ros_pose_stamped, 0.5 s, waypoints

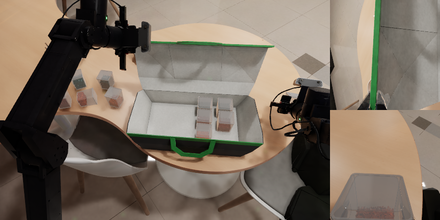R 467 -413 71, 79 -22 -58, -27 -96 0, 47. L 563 103 267, 58 -55 -59, -68 6 -73, 5. Camera 0 -1 704, 57 4 -82, 2 -100 -4
right_pose: {position: {x: 0.4673, y: -0.4134, z: 0.0708}, orientation: {x: 0.880, y: -0.121, z: 0.456, w: 0.062}}
right_gripper: {position: 0.0465}
left_pose: {position: {x: 0.5632, y: 0.1029, z: 0.2667}, orientation: {x: -0.523, y: 0.724, z: -0.443, w: 0.083}}
left_gripper: {position: 0.0049}

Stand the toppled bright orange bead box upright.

right_pose: {position: {x: 0.4927, y: -0.4168, z: 0.0449}, orientation: {x: 0.764, y: -0.086, z: 0.635, w: 0.078}}
right_gripper: {position: 0.0345}
left_pose: {position: {x: 0.5633, y: 0.1027, z: 0.2670}, orientation: {x: -0.523, y: 0.724, z: -0.442, w: 0.081}}
left_gripper: {position: 0.0000}
